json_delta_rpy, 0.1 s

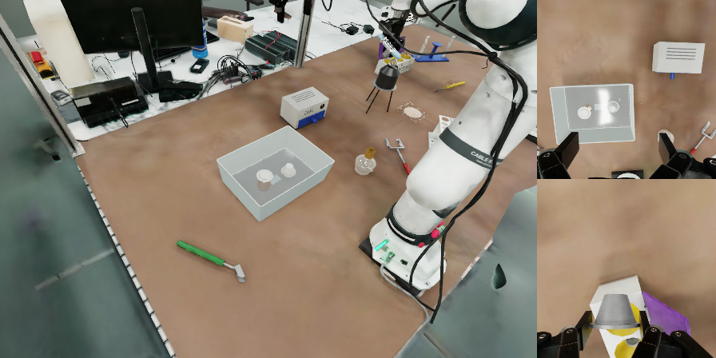R 667 -307 131, -3 -11 -99, 94 -34 1, 56. L 541 537 486, -3 -4 -100, -3 -100 5, 89. Camera -57 1133 788, 48 -45 -76, -62 -78 7

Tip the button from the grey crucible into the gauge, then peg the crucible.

{"right": {"position": {"x": 0.3, "y": -1.2, "z": -0.7}, "rotation": {"roll": 2.5, "pitch": -0.9, "yaw": 0.0}, "grip": 0.18}}
